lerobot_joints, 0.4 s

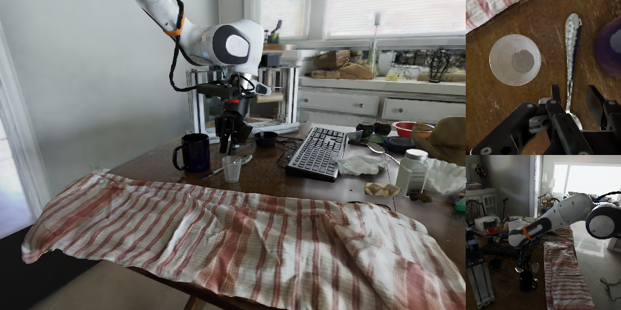R joints 6 58 1 -69 -2 112 -2, 673 79 61, -28 -5 -96, -16 99 0, 31. Camera 300 -536 343, 50 78 -38, 84 -54 -2
{"j1.pos": 6.1, "j2.pos": 58.1, "j3.pos": 1.3, "j4.pos": -68.6, "j5.pos": -1.7, "j6.pos": 112.3, "j7.pos": -2.1, "grip.pos": 36}

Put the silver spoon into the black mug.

{"j1.pos": 6.2, "j2.pos": 59.3, "j3.pos": 1.3, "j4.pos": -66.6, "j5.pos": -1.5, "j6.pos": 112.0, "j7.pos": -1.2, "grip.pos": 36}
